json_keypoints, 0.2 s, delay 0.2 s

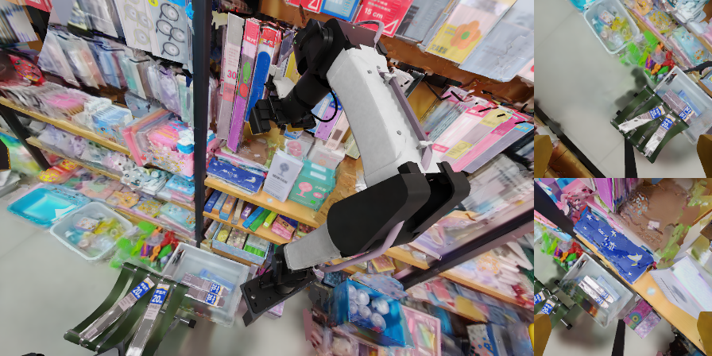R 279 -273 307, 47 1 -88, -1 -100 -1, 94. L 279 260 283, 42 -1 -91, 2 -100 2, 94. Camera -73 3 563, 54 -47 -69, -45 -86 23
{"right": {"points": [222.4, -274.2, 413.2, 279.6, -216.1, 308.3, 278.6, -330.1, 306.6]}, "left": {"points": [228.3, 260.7, 391.7, 280.5, 203.1, 284.0, 277.8, 317.0, 282.0]}}

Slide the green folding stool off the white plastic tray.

{"left": {"points": [214.1, 187.2, 311.9, 266.0, 134.5, 201.6, 244.8, 246.4, 197.0]}}
